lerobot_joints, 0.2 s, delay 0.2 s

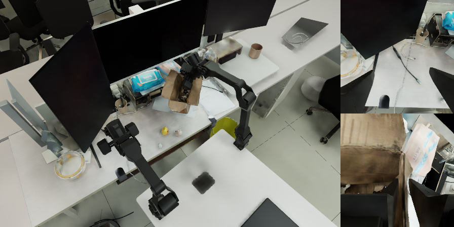R joints 7 101 98 -45 2 -28, 478 -256 243, 66 4 -75, 43 -84 34, 13. L joints 0 72 80 -49 1 0, 352 298 300, 75 -3 -66, -2 -100 2, 85. Camera -224 422 1230, 45 -36 -82, -62 -78 0
{"right_j1.pos": 6.9, "right_j2.pos": 101.5, "right_j3.pos": 97.9, "right_j4.pos": -44.8, "right_j5.pos": 2.5, "right_j6.pos": -28.2, "right_grip.pos": 15, "left_j1.pos": -0.4, "left_j2.pos": 71.8, "left_j3.pos": 79.9, "left_j4.pos": -49.2, "left_j5.pos": 1.1, "left_j6.pos": -0.1, "left_grip.pos": 99}

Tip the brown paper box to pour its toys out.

{"right_j1.pos": 5.9, "right_j2.pos": 98.6, "right_j3.pos": 96.2, "right_j4.pos": -45.8, "right_j5.pos": 6.7, "right_j6.pos": -41.8, "right_grip.pos": 0, "left_j1.pos": -0.4, "left_j2.pos": 71.8, "left_j3.pos": 79.9, "left_j4.pos": -49.2, "left_j5.pos": 1.1, "left_j6.pos": -0.1, "left_grip.pos": 99}
